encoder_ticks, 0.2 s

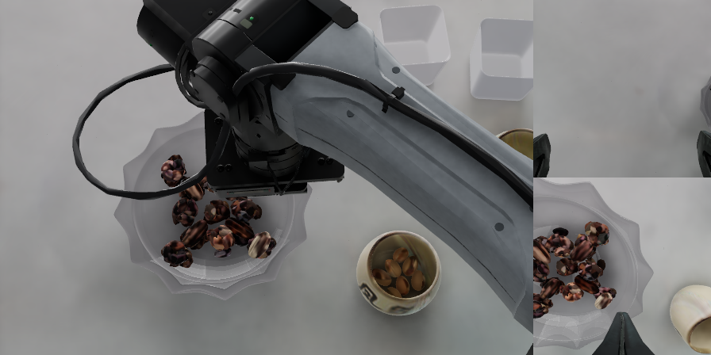R joints 46 122 111 -80 2 42, 287 5 115, 1 -4 -100, 7 -100 4, 0. L joints 13 77 99 -85 5 12, 273 328 306, 46 1 -89, 1 -100 -1, 98. Camera 63 11 772, 32 0 -95, 1 -100 0
2568,3431,3309,1134,2069,2522,0,2195,2927,3174,1082,2108,2179,98

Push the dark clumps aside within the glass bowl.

2581,3470,3364,1127,2054,2534,0,2195,2927,3174,1082,2108,2179,98
